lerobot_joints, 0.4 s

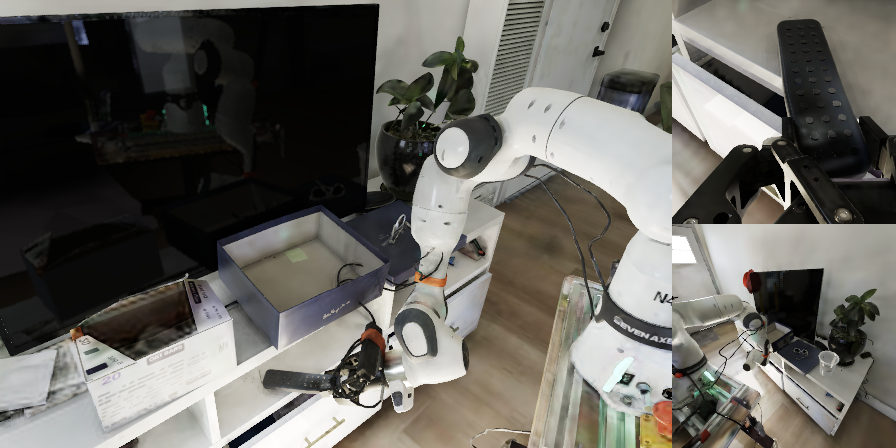R joints -26 86 15 -105 149 120 -23, 502 62 29, 81 27 -52, 32 -95 2, 50. Camera 164 679 918, 41 -75 -53, -86 -50 5
{"j1.pos": -26.1, "j2.pos": 86.5, "j3.pos": 14.9, "j4.pos": -104.6, "j5.pos": 148.9, "j6.pos": 120.3, "j7.pos": -22.8, "grip.pos": 58}

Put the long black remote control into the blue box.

{"j1.pos": -26.7, "j2.pos": 68.9, "j3.pos": 13.4, "j4.pos": -123.6, "j5.pos": 140.7, "j6.pos": 127.0, "j7.pos": -27.4, "grip.pos": 14}
